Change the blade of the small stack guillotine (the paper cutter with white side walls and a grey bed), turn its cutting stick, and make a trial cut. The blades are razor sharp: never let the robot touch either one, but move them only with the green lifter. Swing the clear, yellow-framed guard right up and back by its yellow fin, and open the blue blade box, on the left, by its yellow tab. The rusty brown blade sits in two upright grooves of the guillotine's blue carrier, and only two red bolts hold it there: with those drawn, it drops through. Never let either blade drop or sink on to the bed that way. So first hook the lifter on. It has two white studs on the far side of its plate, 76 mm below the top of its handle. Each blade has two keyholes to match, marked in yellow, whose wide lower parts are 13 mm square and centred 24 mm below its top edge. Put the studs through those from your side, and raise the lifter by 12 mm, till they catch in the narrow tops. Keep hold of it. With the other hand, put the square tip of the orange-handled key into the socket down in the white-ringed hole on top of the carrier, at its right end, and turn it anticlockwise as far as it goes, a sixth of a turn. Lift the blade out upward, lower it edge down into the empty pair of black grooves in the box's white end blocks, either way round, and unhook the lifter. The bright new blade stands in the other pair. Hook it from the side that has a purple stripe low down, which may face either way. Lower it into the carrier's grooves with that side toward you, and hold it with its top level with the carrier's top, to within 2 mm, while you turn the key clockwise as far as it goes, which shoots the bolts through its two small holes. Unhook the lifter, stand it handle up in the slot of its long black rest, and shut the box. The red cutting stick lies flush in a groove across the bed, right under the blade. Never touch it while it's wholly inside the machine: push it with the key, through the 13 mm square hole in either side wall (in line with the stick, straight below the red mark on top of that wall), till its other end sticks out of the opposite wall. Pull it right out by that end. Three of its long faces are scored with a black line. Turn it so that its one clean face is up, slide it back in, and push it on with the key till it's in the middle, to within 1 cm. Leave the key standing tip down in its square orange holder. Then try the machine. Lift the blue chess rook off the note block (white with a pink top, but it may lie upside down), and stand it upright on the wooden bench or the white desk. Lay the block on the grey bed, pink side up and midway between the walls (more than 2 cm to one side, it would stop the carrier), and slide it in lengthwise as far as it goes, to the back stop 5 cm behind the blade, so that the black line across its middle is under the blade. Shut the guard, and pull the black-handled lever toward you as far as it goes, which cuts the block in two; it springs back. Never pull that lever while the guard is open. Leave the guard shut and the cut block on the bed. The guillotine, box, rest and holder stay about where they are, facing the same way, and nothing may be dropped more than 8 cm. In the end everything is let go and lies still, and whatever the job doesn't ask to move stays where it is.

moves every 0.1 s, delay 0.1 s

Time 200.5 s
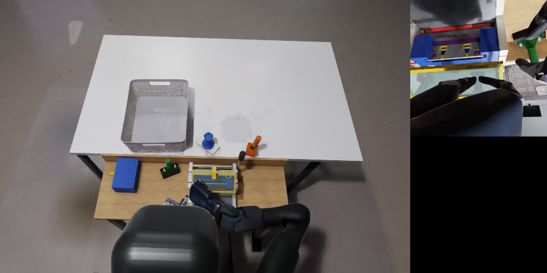C562 R497761334507571570401497512004e579736298 L482766324538529588538409514026e426775233

R504534495507500497500
R504534499509499497500
R504533501510499498500
R504531504510500499500e500524472
